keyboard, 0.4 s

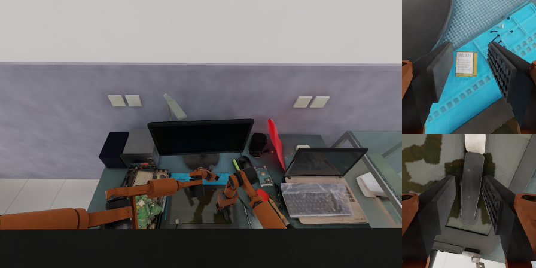R 118 933 279, 0 100 1, 96 0 26, 28. L 68 936 469, 29 86 43, 83 0 -56, 34. Base. Camera 972, 0 77 64, 100 0 0

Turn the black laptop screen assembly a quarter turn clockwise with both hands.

R> d8 r23 w15 L> a39 r25 s27 k2 q2 j1
